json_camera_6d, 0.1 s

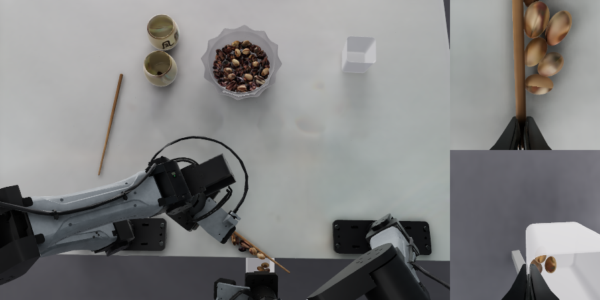R 73 303 891, -4 -5 100, 1 -100 -5, 2. L -47 129 848, 20 33 92, -59 79 -16, 6. Camera 872, -4 -23 -97
{"right": {"position": [0.073, 0.303, 0.891], "rotation": [-0.999, -0.008, -0.042, 0.010, -0.999, -0.045], "gripper": 0.002}, "left": {"position": [-0.047, 0.129, 0.848], "rotation": [0.782, 0.513, -0.353, -0.590, 0.792, -0.157], "gripper": 0.006}}

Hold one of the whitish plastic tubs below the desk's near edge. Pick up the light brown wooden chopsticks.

{"right": {"position": [0.059, 0.302, 0.892], "rotation": [-0.999, 0.001, -0.044, 0.001, -0.999, -0.050], "gripper": 0.000}, "left": {"position": [-0.054, 0.137, 0.849], "rotation": [0.792, 0.505, -0.343, -0.581, 0.795, -0.171], "gripper": 0.002}}
